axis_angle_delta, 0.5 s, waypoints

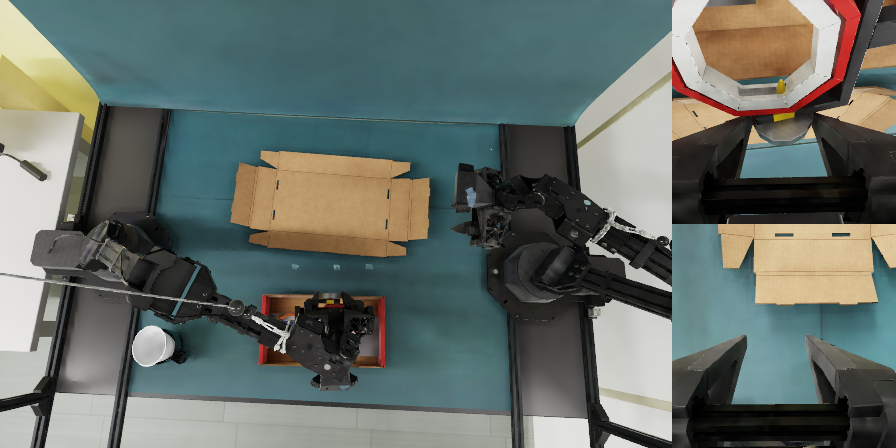R 95 -267 154, 1 43 -90, 100 -5 -1, 44. L -83 -12 106, 57 12 -82, -6 99 10, 46. Camera -151 -23 1026, 24 1 -97, 5 -100 0

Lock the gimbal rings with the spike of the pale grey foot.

right position: 0.0 0.0 0.0; gripper: 4.5
left position: -1.3 0.2 -3.2; rotation: 0.08 0.93 -0.37 1.9; gripper: 0.0
